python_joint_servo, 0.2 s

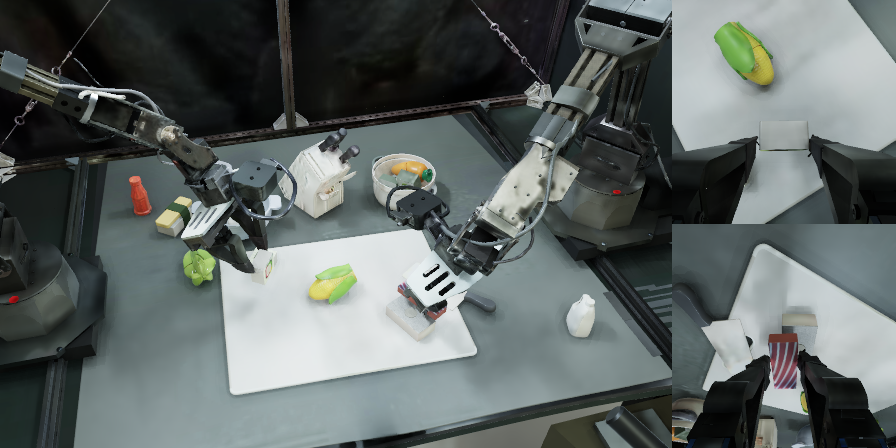R joints 34 18 14 -26 64 112, -152 -98 65, 36 16 -92, -44 90 -2, 23. L joints 4 -11 48 -32 31 62, -33 137 93, -25 -44 -86, -83 56 -4, 37. Camera -673 174 708, 73 -18 -66, -24 -97 0
right.servo_j([0.590, 0.320, 0.240, -0.457, 1.125, 1.949])
right.gripper.move(0.023)
left.servo_j([0.075, -0.187, 0.838, -0.560, 0.537, 1.089])
left.gripper.move(0.037)

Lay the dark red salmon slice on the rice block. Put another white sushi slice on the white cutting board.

right.servo_j([0.573, 0.351, 0.195, -0.457, 1.120, 1.971])
right.gripper.move(0.012)
left.servo_j([0.051, -0.131, 0.886, -0.741, 0.476, 1.280])
left.gripper.move(0.025)
